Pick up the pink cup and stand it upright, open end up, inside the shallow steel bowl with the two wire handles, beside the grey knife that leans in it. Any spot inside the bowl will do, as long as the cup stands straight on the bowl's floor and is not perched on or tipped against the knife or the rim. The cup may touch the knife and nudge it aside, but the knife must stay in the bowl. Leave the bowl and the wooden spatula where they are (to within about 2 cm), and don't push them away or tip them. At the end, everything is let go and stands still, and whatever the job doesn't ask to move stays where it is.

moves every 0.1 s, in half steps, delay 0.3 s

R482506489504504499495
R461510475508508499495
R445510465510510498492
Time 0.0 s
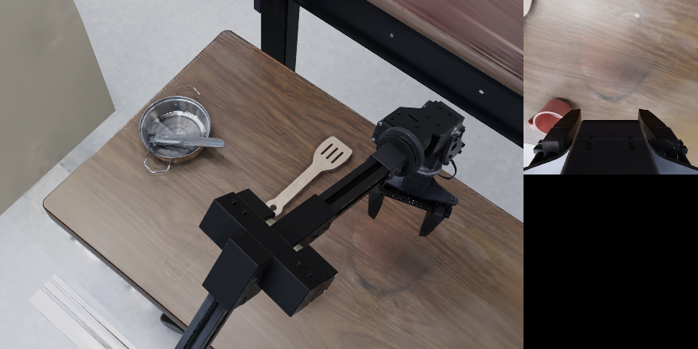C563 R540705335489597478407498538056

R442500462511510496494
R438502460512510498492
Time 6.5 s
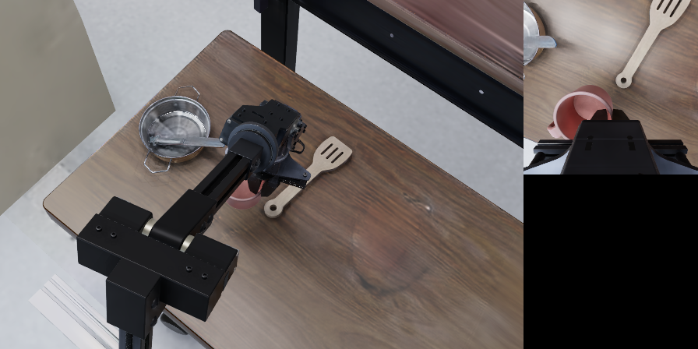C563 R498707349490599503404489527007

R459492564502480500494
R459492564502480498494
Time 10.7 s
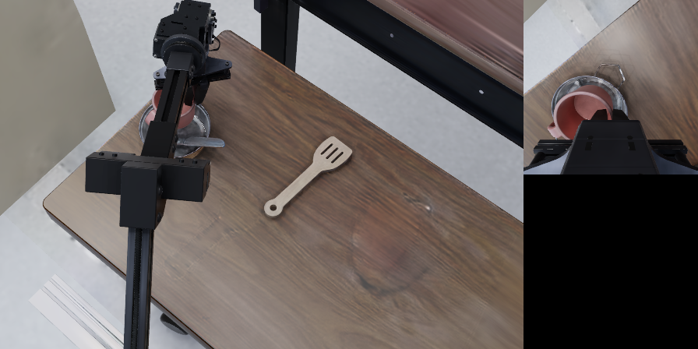C563 R475717385490600498403490477007

R500512498
R500514498
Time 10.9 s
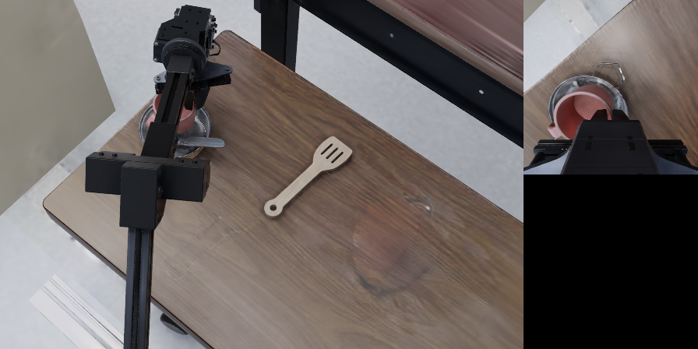C563 R475717385490600498403490478007

R500516498
R500514498
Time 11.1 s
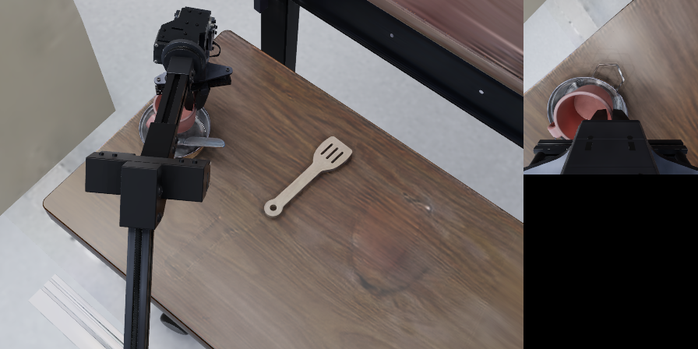C563 R475718384491600498403490478007

R497516496
R497520496
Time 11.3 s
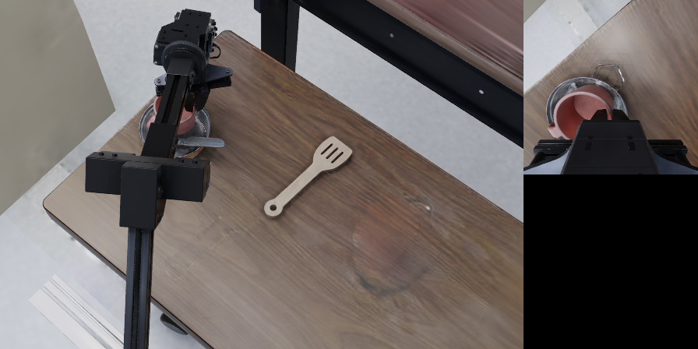C563 R475719384491600499403491478007

R499520496
R498518498
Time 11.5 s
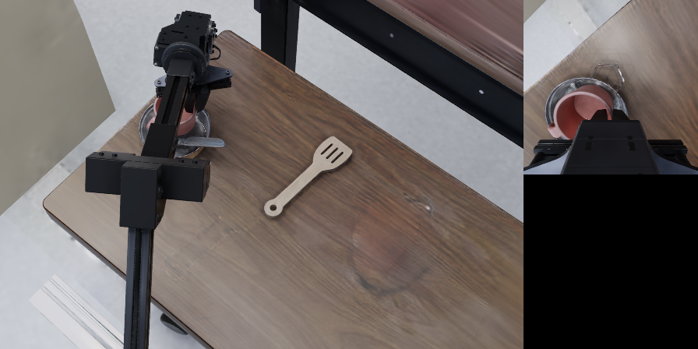C563 R475719384491600499403491478007

R497518496
R499522496
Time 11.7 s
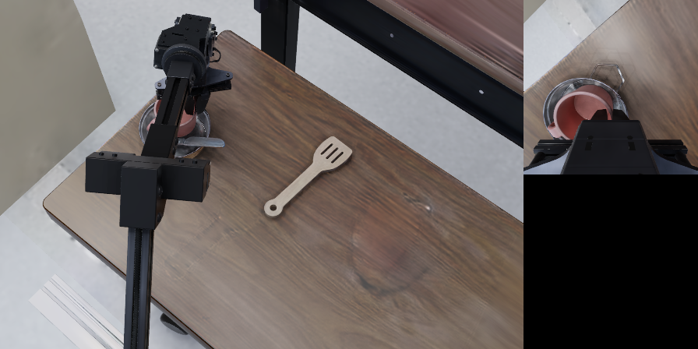C563 R475720384491600499403491478007

R499518496
R497512496
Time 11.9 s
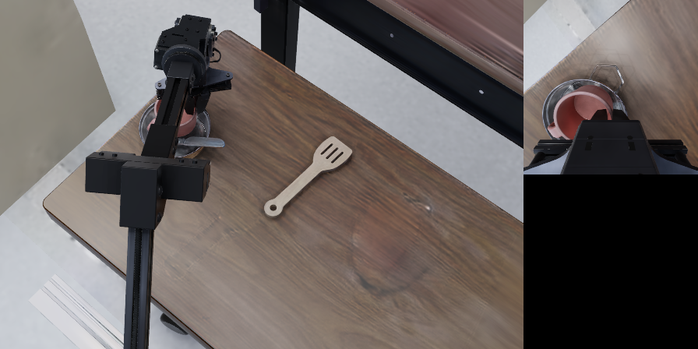C563 R475721384491600500403491478007

R497510496
R498510498
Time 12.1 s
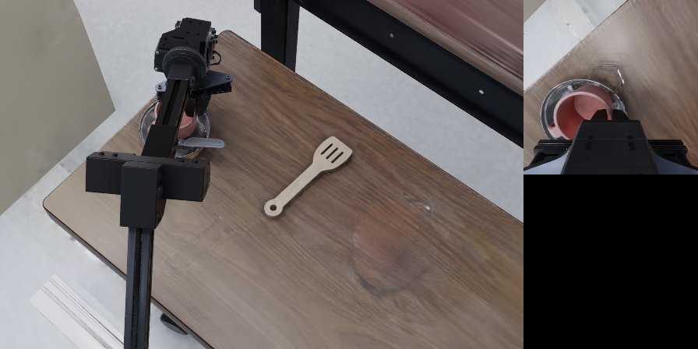C563 R475722384491600500403491478007

R500508498
R498508498
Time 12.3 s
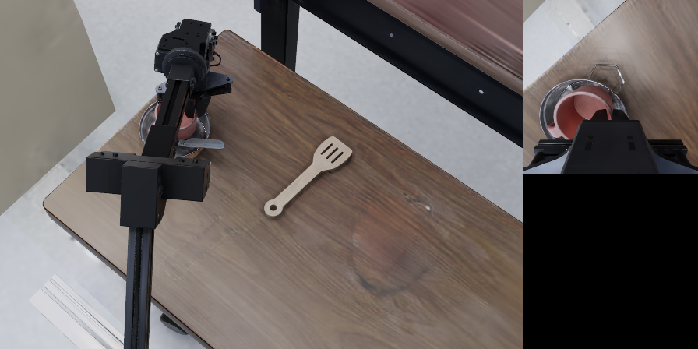C563 R475722384491600499403491478007

R498508498
R500506498
hold
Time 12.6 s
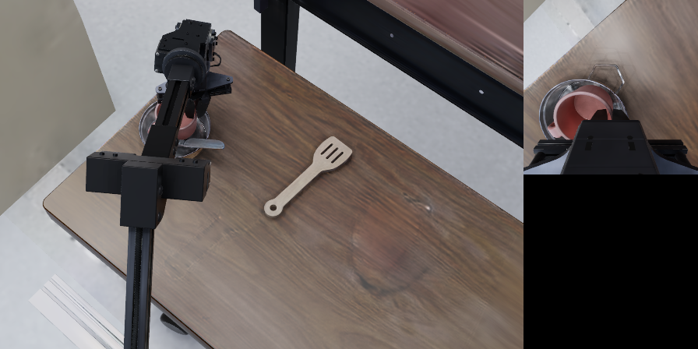C563 R475722384491600500403491478007

hold
R500502500500502500514
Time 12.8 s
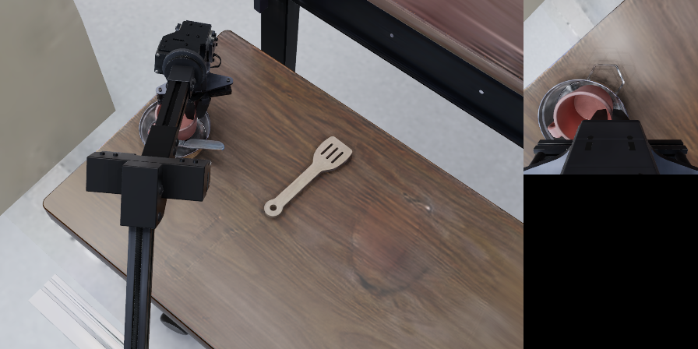C563 R475723384491600499403491478007

R500502500500502500511
R500502498498500500507
hold
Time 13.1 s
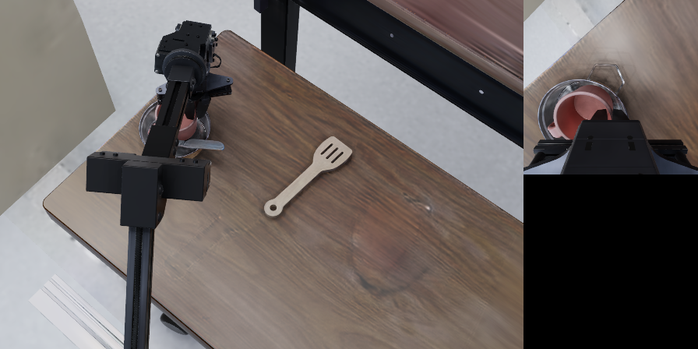C563 R475723384491600500403491478008

hold
hold
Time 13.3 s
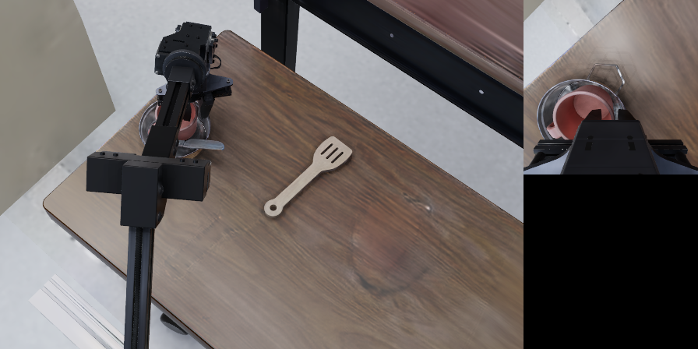C563 R475723384491600499403491478017

R500484500
R500472500
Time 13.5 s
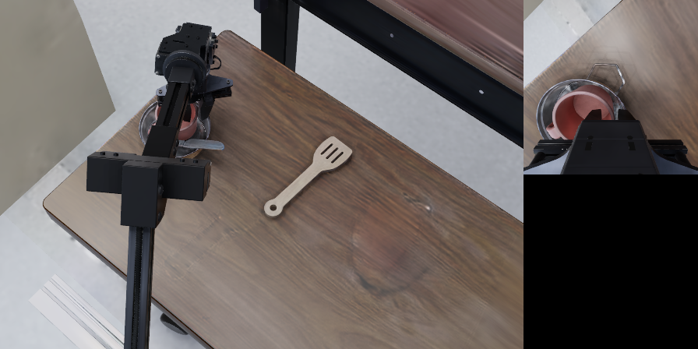C563 R475723384491600499403491478017

R500448500502500500517
R500430498502500500517
R500416490504502499531
R498416480504502499523
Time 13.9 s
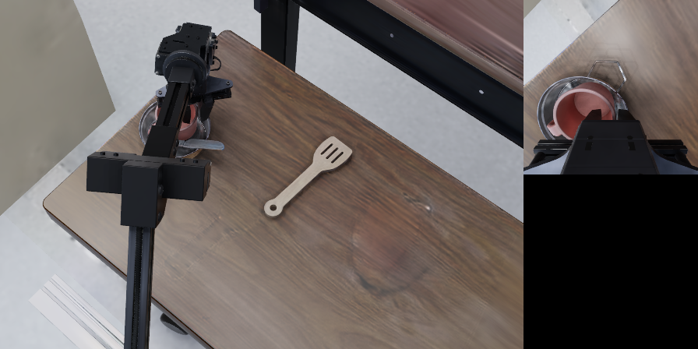C563 R475722382491599496403490478025

R497432472504500499512
R497454470
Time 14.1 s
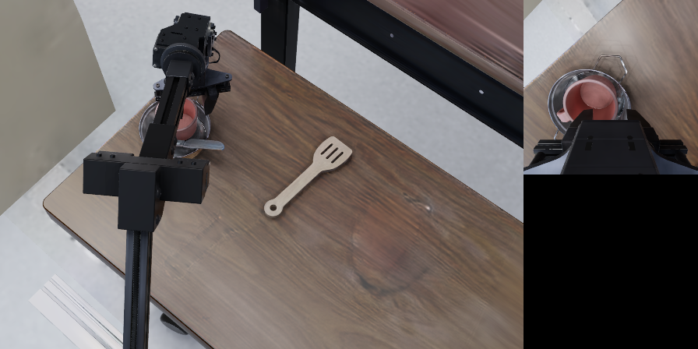C563 R475714382491600498403490479044

R499472482
R501482496
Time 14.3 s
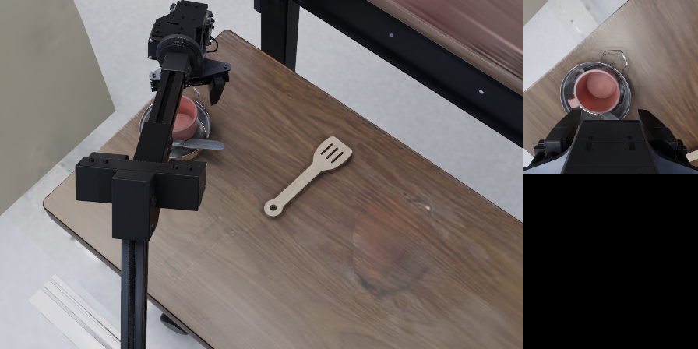C563 R475708379490600498403490479055

R500490500
R500492500
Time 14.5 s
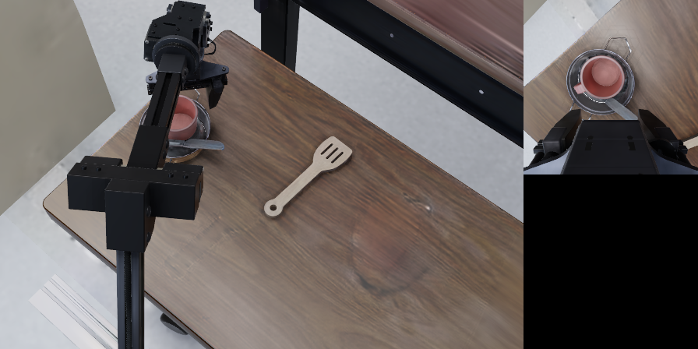C563 R474706377490599497403490479056

R500492500
R500492500
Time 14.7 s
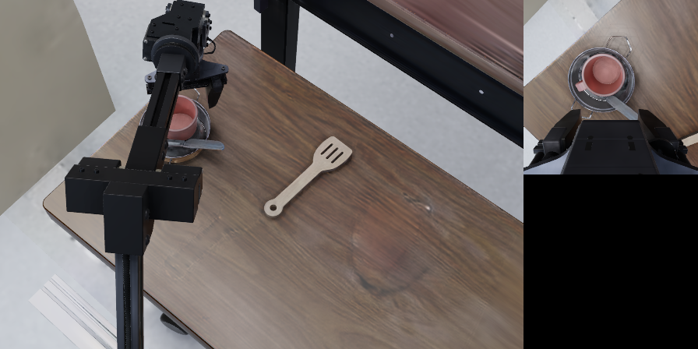C563 R474706377490600497403490479056

R500494502
hold
hold
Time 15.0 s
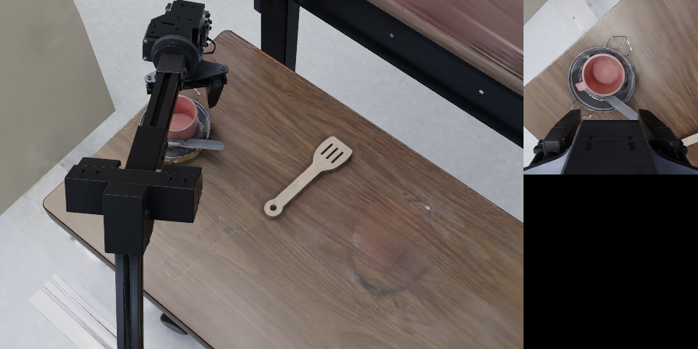C563 R474705377490600498403490479056

hold
hold
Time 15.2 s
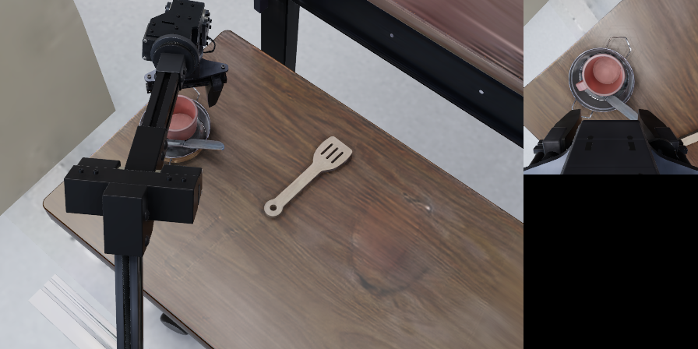C563 R474705377490600498403490479056

hold
hold
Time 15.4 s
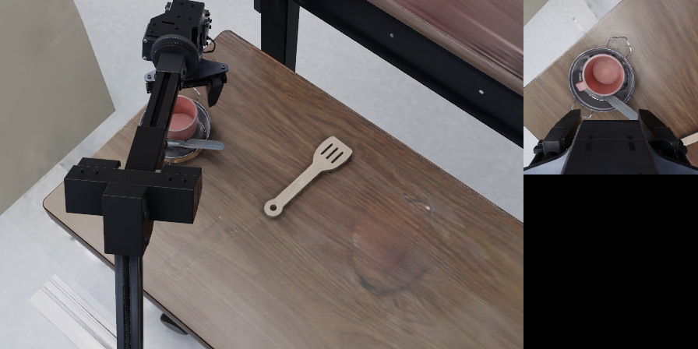C563 R474705377490600498403490479056

hold
hold
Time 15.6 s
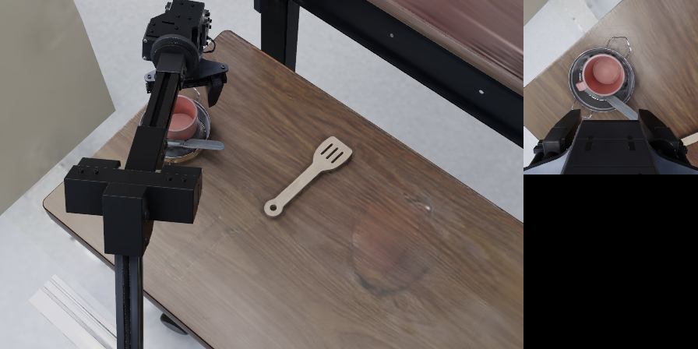C563 R474705377490600498403490479056

hold
hold
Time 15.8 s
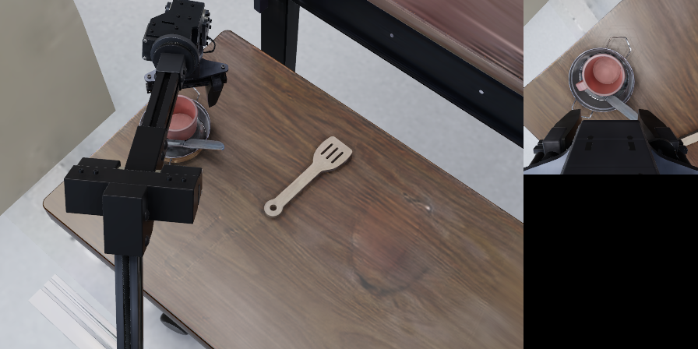C563 R474705377490600498403490479056

hold
hold
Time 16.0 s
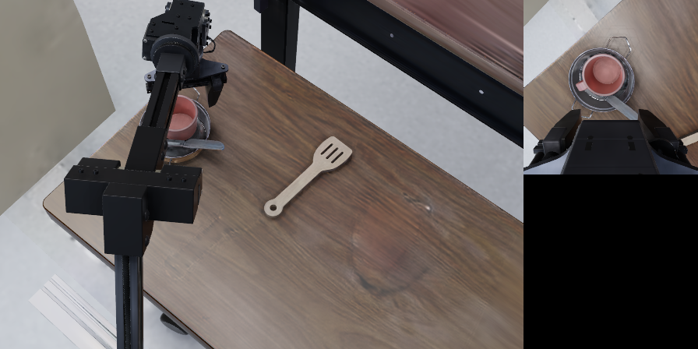C563 R474705377490600498403490479056

hold
hold
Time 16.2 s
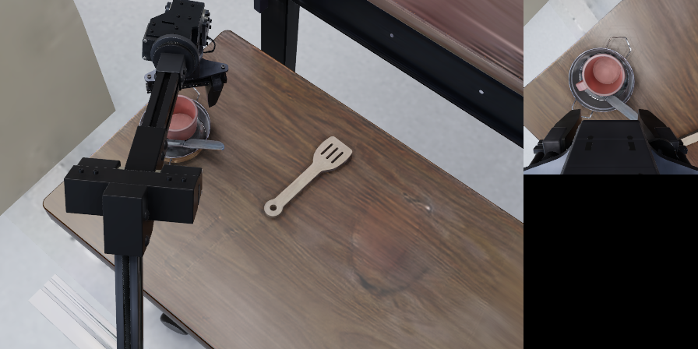C563 R474705377490600498403490479056

done
